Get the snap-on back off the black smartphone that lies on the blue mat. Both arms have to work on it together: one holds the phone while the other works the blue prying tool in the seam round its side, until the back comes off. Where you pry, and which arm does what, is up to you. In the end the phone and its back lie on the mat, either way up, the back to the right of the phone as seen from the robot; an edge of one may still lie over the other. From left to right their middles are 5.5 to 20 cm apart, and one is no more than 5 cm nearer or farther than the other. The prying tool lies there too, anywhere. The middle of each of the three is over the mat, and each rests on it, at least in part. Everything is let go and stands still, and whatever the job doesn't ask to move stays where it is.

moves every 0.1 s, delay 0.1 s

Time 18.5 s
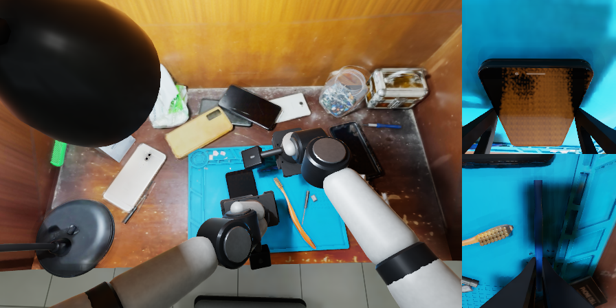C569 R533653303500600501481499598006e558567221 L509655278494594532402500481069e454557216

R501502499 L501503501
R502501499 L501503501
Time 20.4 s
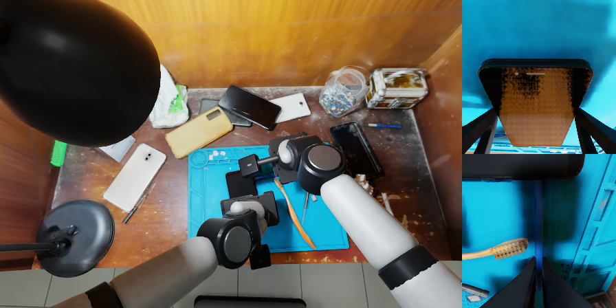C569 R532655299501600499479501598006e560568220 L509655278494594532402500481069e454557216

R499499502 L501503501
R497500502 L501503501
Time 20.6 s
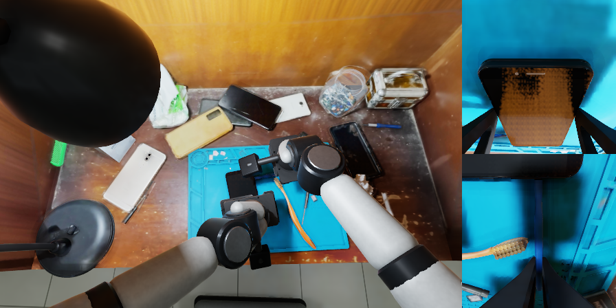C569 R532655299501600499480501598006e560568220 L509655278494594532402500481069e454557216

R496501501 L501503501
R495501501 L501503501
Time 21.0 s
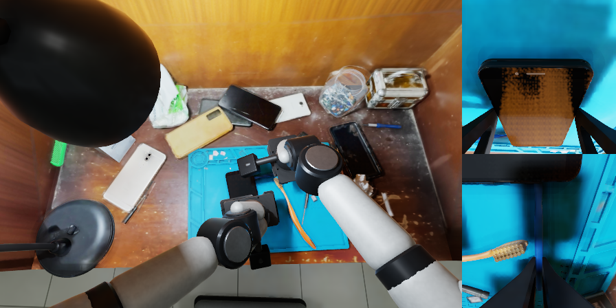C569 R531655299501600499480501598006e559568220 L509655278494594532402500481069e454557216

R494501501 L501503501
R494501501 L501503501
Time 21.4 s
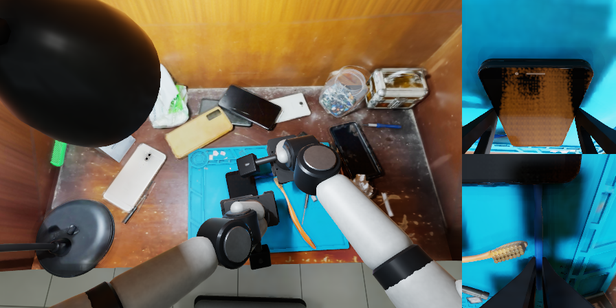C569 R531655299502600499480501598006e558568220 L509655278494594532402500481069e454557216

R495501501 L501503501
R495500500 L501503501
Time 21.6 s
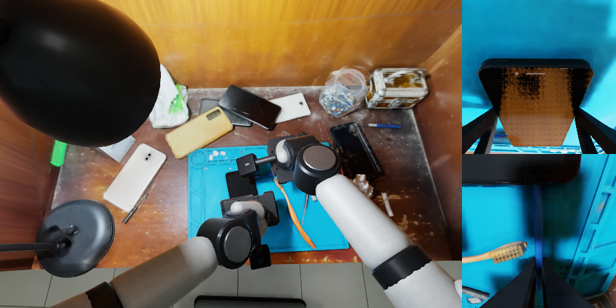C569 R531655299502600499480501598006e558568220 L509655278494594532402500481069e454557216

R496500501 L501503501
R496499501 L501503501
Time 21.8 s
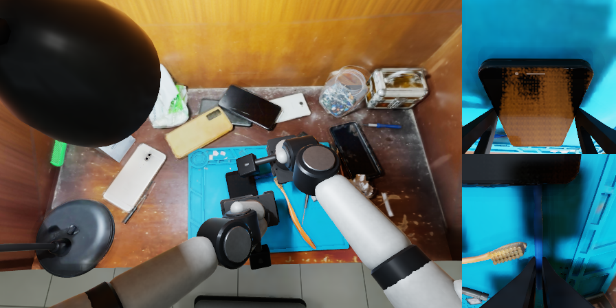C569 R531656299502600499480501598006e558568220 L509655278494594532402500481069e454557216

R497499500 L501503501
R497499500 L501503501
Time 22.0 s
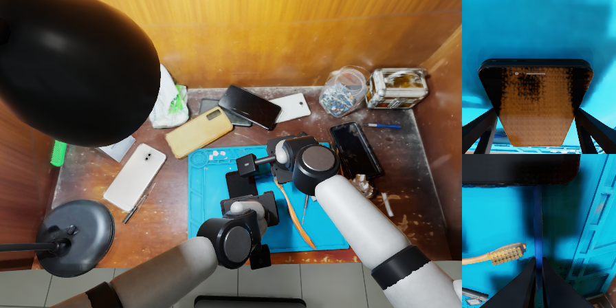C569 R531656299502600499480501598006e558568220 L509655278494594532402500481069e454557216

R497499500 L501503501
R497499500 L501503501
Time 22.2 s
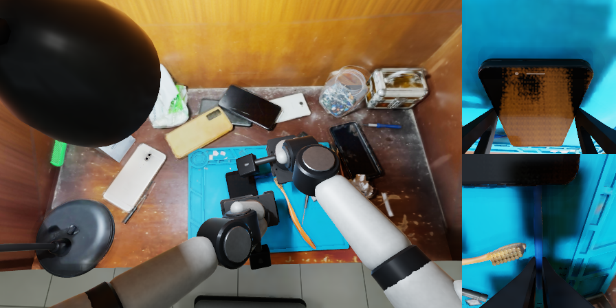C569 R531656299502600500480501598006e558568220 L509655278494594532402500481069e454557216

R498499500 L501503501
R498499500 L501503501
R498499501 L501503501
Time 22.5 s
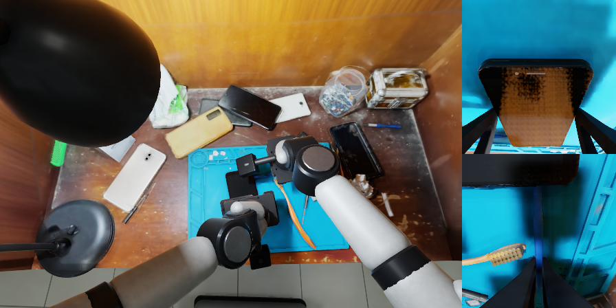C569 R531656299502600500481501598006e558569220 L509655278494594532402500481069e454557216

R498499501 L501503501
L501503501
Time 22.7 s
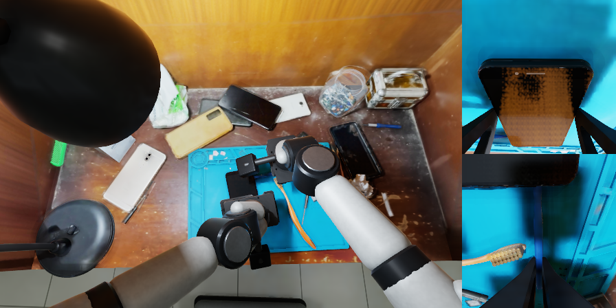C569 R531656299501600500481501598006e558569220 L509655278494594532402500481069e454557216

L501503501
L501503501
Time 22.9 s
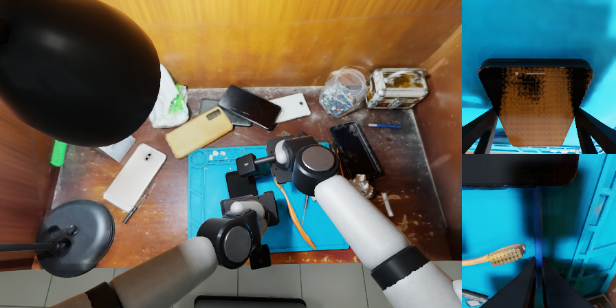C569 R531656299502600500481501598006e558569220 L509655278494594532402500481069e454557216

R496499499 L501503501
R494498499 L501503501
R492498499 L501503501
R489497498 L501503501
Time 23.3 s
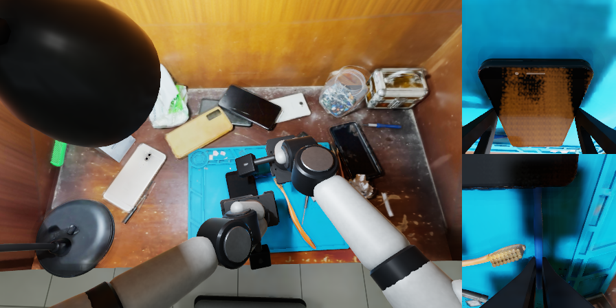C569 R531656299502600500481500598006e558569220 L509655278494594532402500481069e454557216

R487497497 L501502501
R484497497 L501502501
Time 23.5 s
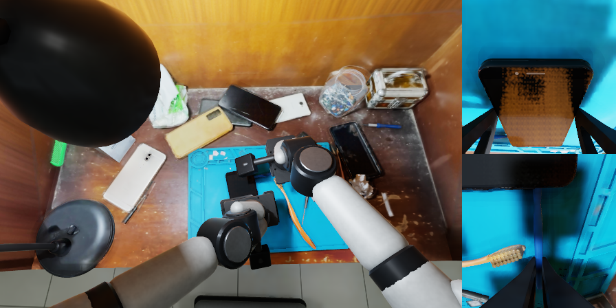C569 R530656299503600500482500598006e558569220 L509655278494594532402500481069e454557216

R482496496 L501501501
R481496496499498502500 L501500501
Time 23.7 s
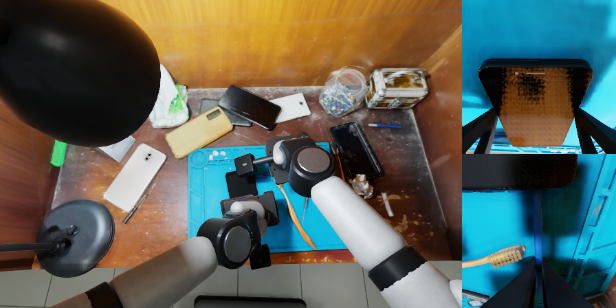C569 R530656299503600500482500598006e558569220 L509655278494594532402500481069e454557216

R481496496499497502500 L501498501
R500500500500500500500 L500500500
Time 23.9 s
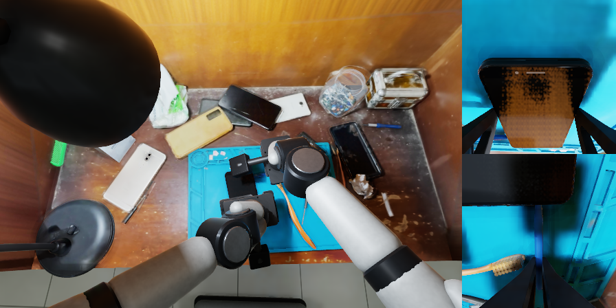C569 R525655299501600501481499598006e556568220 L509655279494594533402500481069e454557215

R500500500500500500500 L500500500
R503502499500500499506
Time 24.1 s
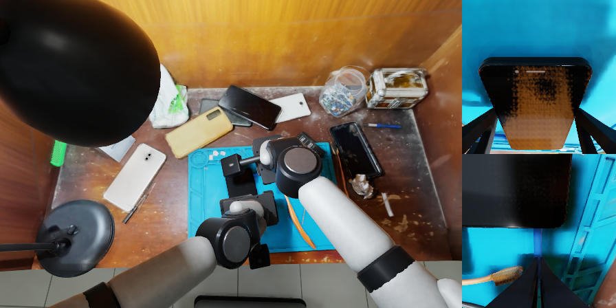C569 R522654299500600502479498598001e555568220 L509655279494594533402500481069e454557215

R507502499499501499506
R513504500
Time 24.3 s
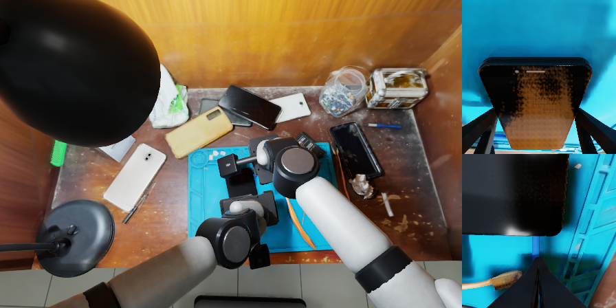C569 R520653299498600502478498598000e555568220 L509655279494594533402501481069e454557215

R515505500499502497500
R515505499499501497500
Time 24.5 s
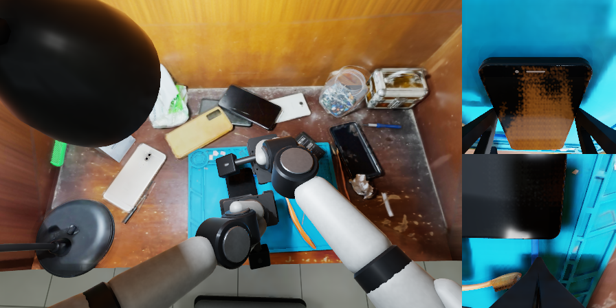C569 R519653299498600502478497598000e555568220 L509655279494594533402501481069e454557215

R516505499499501497500
R512504499
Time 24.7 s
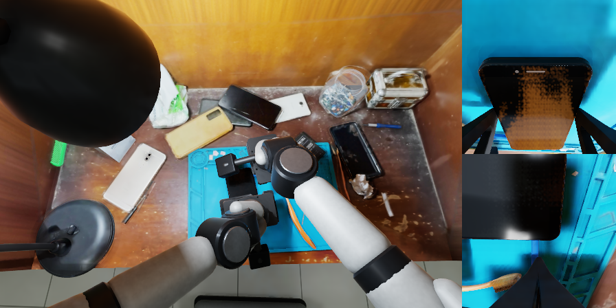C569 R519653299498600502478498598000e555568220 L509655279494594533402501481069e454557215

R509502500
R504501500
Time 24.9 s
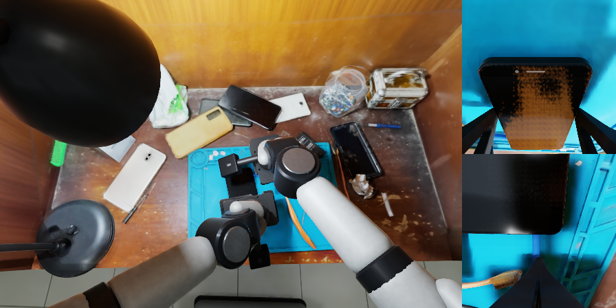C569 R521653299499600502479498598000e555568220 L509655279494594533402501481069e454557215

R503501500
R502500500
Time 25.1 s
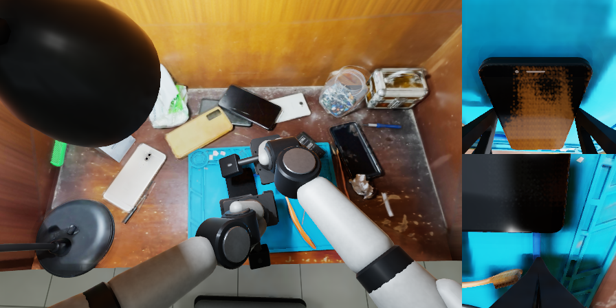C569 R521654299499600502479498598000e555569220 L509655279494594533402501481069e454557215

hold
hold
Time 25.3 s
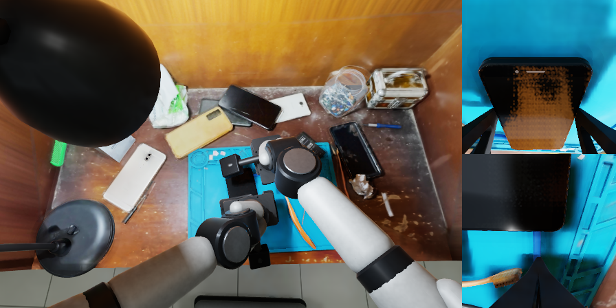C569 R522654299499600502479498598000e555569220 L509655279494594533402501481069e454557215

hold
hold
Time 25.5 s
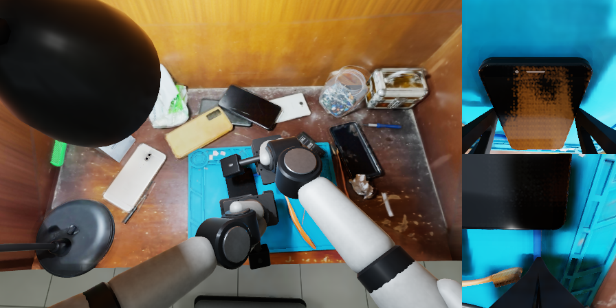C569 R522654299499600502479498598000e556569220 L509655279494594533402501481069e454557215

R500500500499501500519
R500500499498502499519
R501502498499501499512
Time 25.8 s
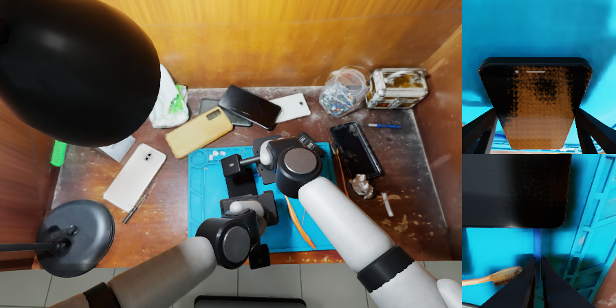C569 R523654299500600501480499598012e555568220 L509655279494594533402501481069e454557215

R496503498
R496503499
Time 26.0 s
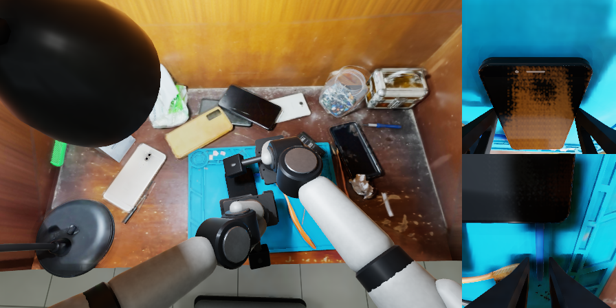C569 R524655299501600500480500598018e555568220 L509655279494594533402501481069e454557215

R497503499
R498502499
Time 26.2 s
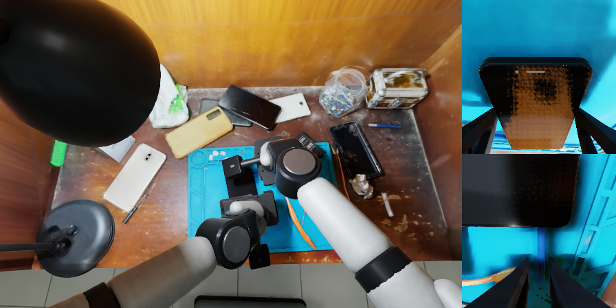C569 R523655298501600500480500598018e555569220 L509655279494594533402501481069e454557215

hold
hold
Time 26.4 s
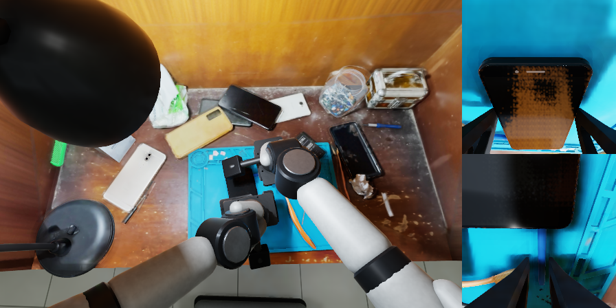C569 R523655298501600500480500598018e554569220 L509655279494594533402501481069e454557215

R498502501
R498504502
R498503501500500501495
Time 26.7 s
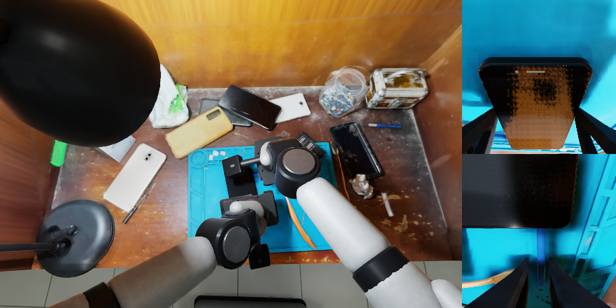C569 R523656299501600500481500598018e554569220 L509655279494594533402501481069e454557215

R497502500500500501495
R498500501500500500492
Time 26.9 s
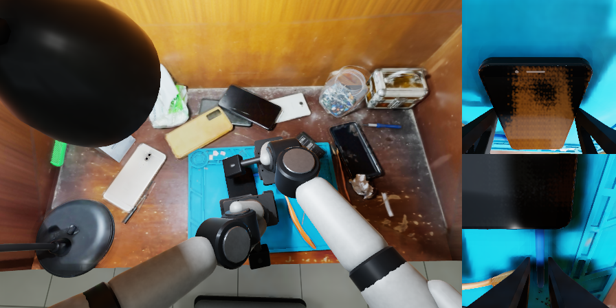C569 R523656299501600500482501598015e553569220 L509655279494594533402501481069e454557215

R498500501500499500494
R497500499
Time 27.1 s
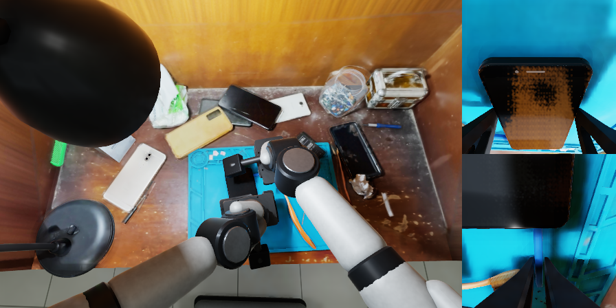C569 R523656299501600500482500598008e552569220 L509655279494594533402501481069e454557215

R498501499
hold
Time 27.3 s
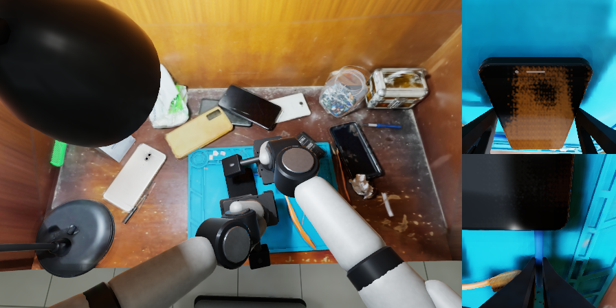C569 R523656299501600500481500598006e552569220 L509655279494594533402501481069e454557215

hold
hold
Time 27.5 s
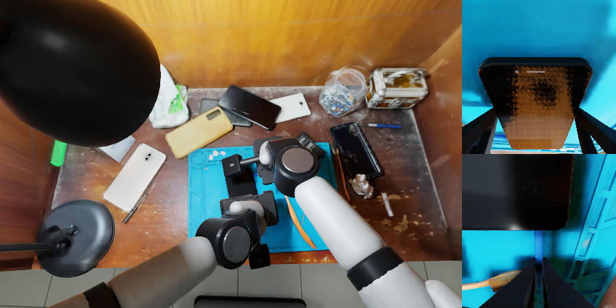C569 R523656299501600500481500598006e552569220 L509655279494594533402501481069e454557215

hold
R499500499500500500495
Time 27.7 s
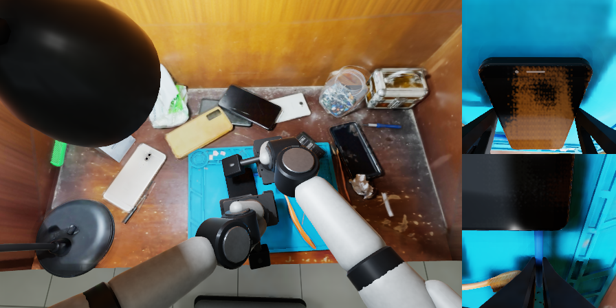C569 R523656299501600500481500598006e552569220 L509655279494594533402501481069e454557215

R499500499500500500495 L500499500
R500500500500500500495 L500497500
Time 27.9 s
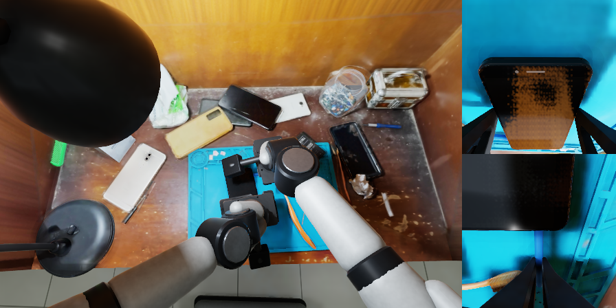C569 R523656299501600500481500598006e552569220 L509655279494594533402501481069e454557215

R501501500500501500506 L500495500
L500493500
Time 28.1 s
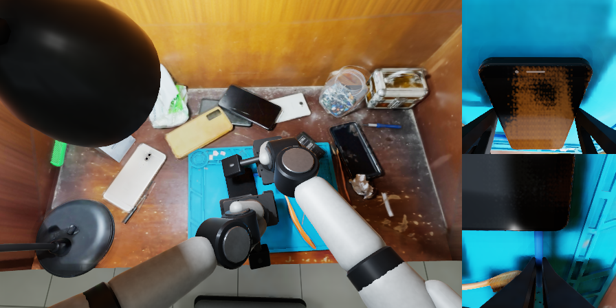C569 R523656299501600500481500598006e552569220 L509655279494594533402501481069e454557215

L500492499
L501491499
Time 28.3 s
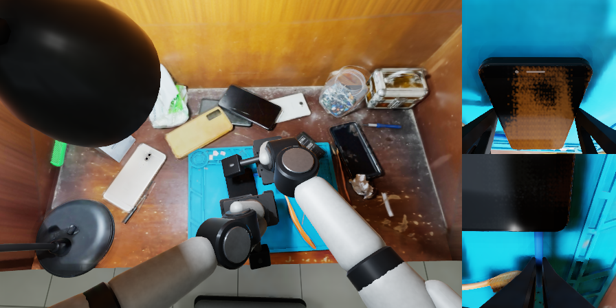C569 R523656299501600500481500598006e552569220 L509654279494594533402500481069e454557215

L501492499
L498492500
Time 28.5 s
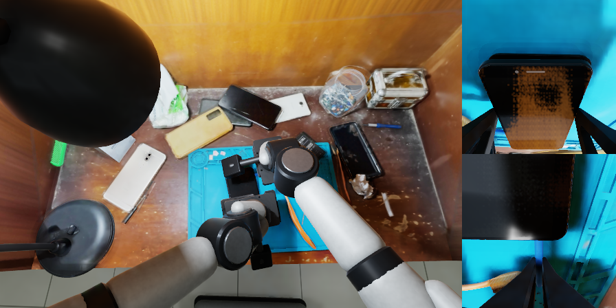C569 R523656299501600500481500598006e552569220 L510653278495594533402501481069e454556215

L496492501
L496492502
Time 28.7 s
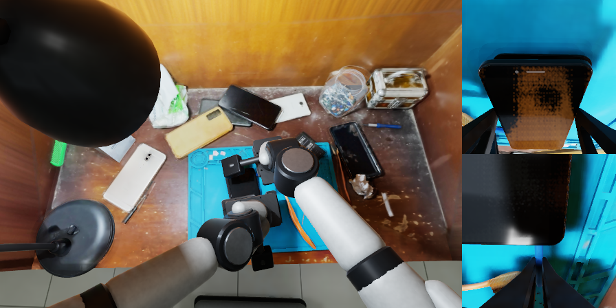C569 R523656299501600500481500598006e552569220 L510652278495594533402501481069e453555215

L497494501
L497495501
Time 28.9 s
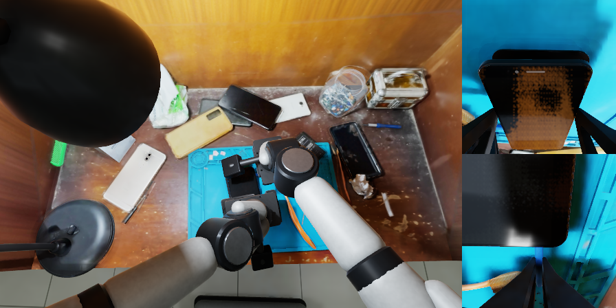C569 R523656299501600500481500598006e552569220 L510651278495594533402501481069e453555215

L497496501
L497496501
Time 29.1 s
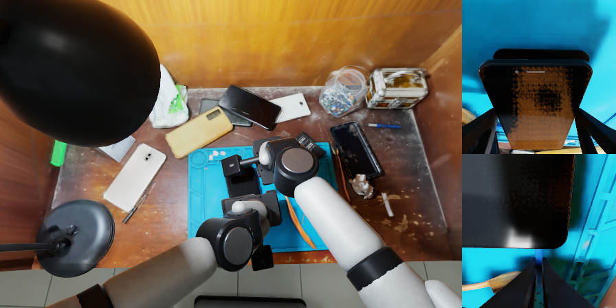C569 R523656299501600500481500598006e552569220 L510651278495594533402501481069e453555215

L497497501
L498497502
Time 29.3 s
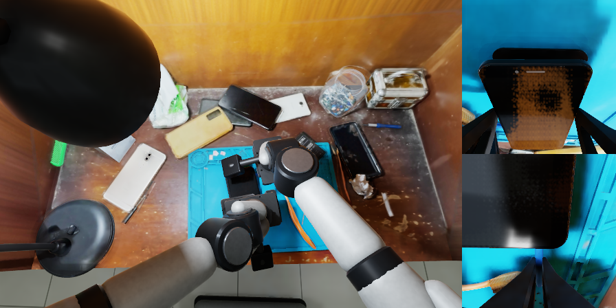C569 R523656299501600500481500598006e552569220 L510651278495594533402501481069e453555215

L499498501
hold
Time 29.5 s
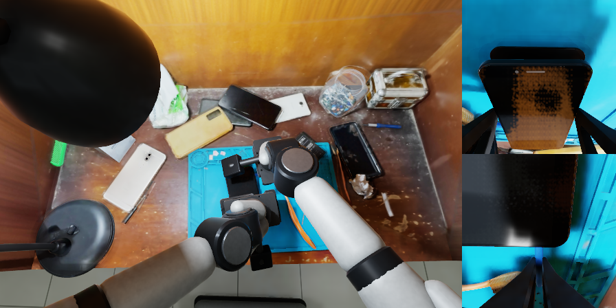C569 R523656299501600500481500598006e552569220 L509651278494594533402501481069e453554215

hold
hold
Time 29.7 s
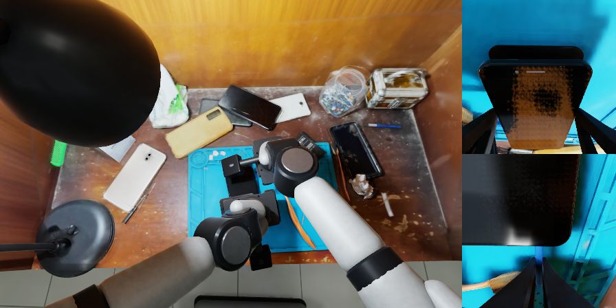C569 R523656299501600500481500598006e552569220 L509651278494594533402501481069e453554215

hold
R506498501 L490501498
R511496502500500499500 L480501496
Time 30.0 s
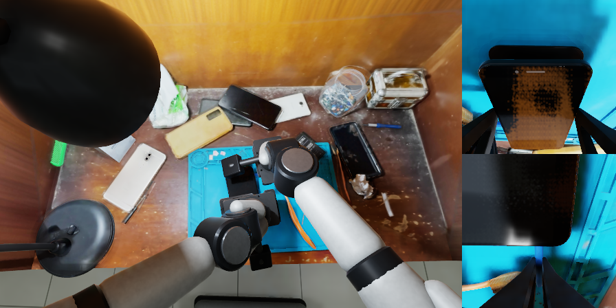C569 R523656299501600500481500598006e552569220 L509650278494594533402501481069e452554215

R516495504 L468502494
R521495507501500498500 L465503493
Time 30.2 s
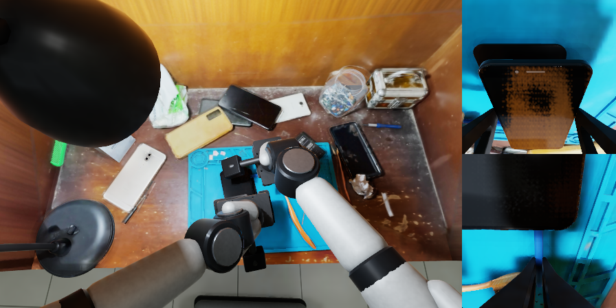C569 R523656299500600500480501598006e553569220 L504650277494594532402501481069e450553214

R519495507 L472503495
R514496506 L479503497
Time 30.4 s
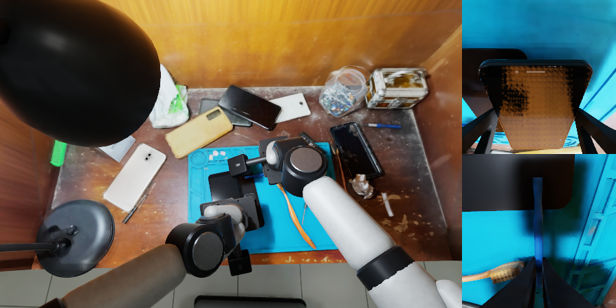C569 R527656299502600500482501598006e555569220 L497651276494595532402501480069e446551212

R510496505501499499500 L484505497
R510496505 L485506496
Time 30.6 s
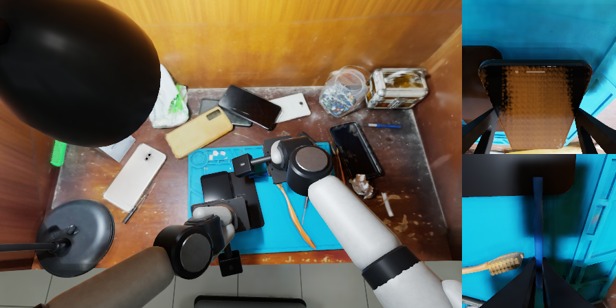C569 R529656299502600500481501598006e556569220 L494652275494595532402501480069e444551210

R511496505 L486506497
R509496505501499498500 L490505497
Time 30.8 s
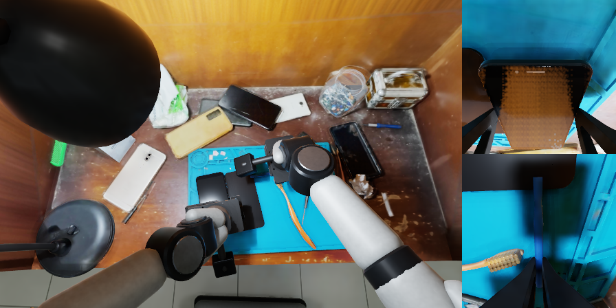C569 R530656300502600500481501598006e556569220 L491652275494594532402501480069e443550210

R508496505 L493505497
R506496504 L494505497
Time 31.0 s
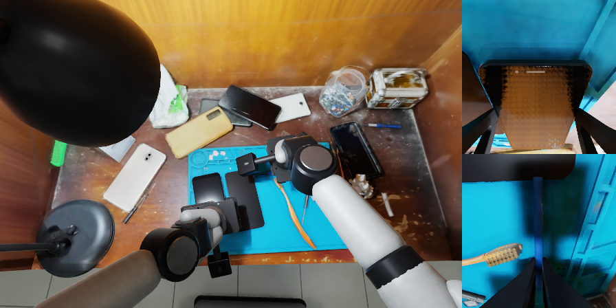C569 R532656300503600500482501598006e557569220 L489653275494594533402501480069e442550209

R504496504 L496506498
R505497504 L498507499
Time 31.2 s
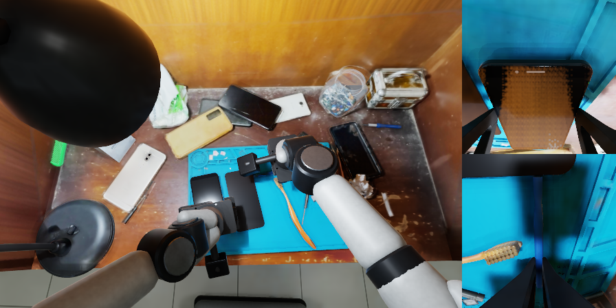C569 R532656300503600500481500598006e557569220 L488653275494594533402501480069e442550209

R506498504 L499507499
R505499503 L498508498
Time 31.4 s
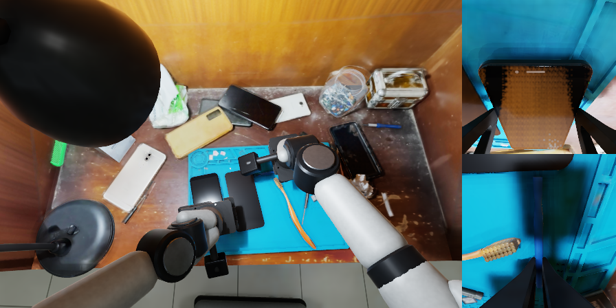C569 R533656301503600500481500598006e557569221 L488654275494594533402501480069e442550209

R504498503 L499507499
R503498502 L499506499
